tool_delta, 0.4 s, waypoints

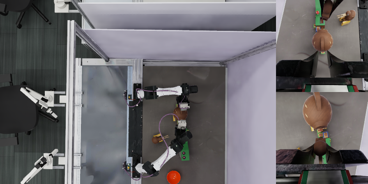R 290 1843 -249, 18 81 56, 98 -15 -10, 29. L 295 1822 -75, 5 54 -84, -100 -1 -7, 30. Camera 2009, -3 100 2, 100 3 0

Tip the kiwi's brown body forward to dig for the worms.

R504503513505504506471 L498501496501496500500
